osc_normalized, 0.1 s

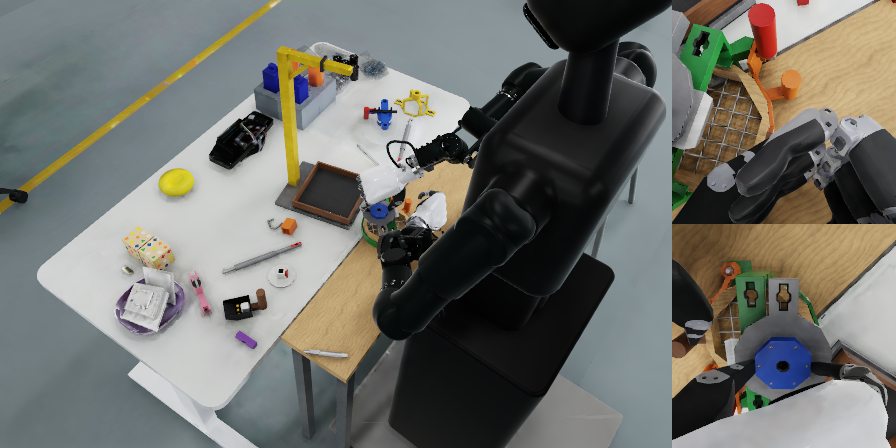R 338 25 88, 2 0 -100, 66 75 2, 44, tips -15 113 193, -15 181 201, -26 128 150, -48 134 143, -69 139 137. L 271 -50 39, 45 -21 -87, -43 -90 -1, 17, tips 57 136 191, 60 176 200, 60 135 146, 80 139 136, 101 145 128. Camera -145 775 1143, 40 -48 -78, -77 -64 0

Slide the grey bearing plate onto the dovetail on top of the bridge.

[0.000, 0.000, 0.000, -0.005, 0.008, 0.000, 0.05, 0.000, 0.000, 0.000, 0.000, 0.000, 0.000, 0.000, 0.000, 0.000, 0.000, 0.000, 0.000, 0.000, 0.000, 0.000, 0.000, 0.000, 0.000, 0.000, 0.000, 0.000, 1.00, 0.000, 0.000, 0.000, 0.000, 0.000, 0.000, 0.000, 0.000, 0.000, 0.000, 0.000, 0.000, 0.000, 0.000, 0.000]
